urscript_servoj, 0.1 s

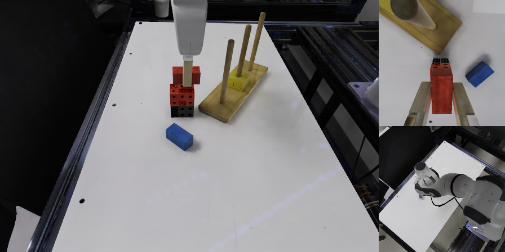R joints 25 16 -22 -125 11 139 -142, 558 30 117, -1 1 -100, -4 100 1, 28. Camera 562 454 402, -2 -68 -73, -100 1 2
servoj([0.4298, 0.2826, -0.3786, -2.1741, 0.1957, 2.4255, -2.4843])
rq_move(163)

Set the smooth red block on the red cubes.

servoj([0.4103, 0.3132, -0.3598, -2.1484, 0.1948, 2.4383, -2.4792])
rq_move(255)
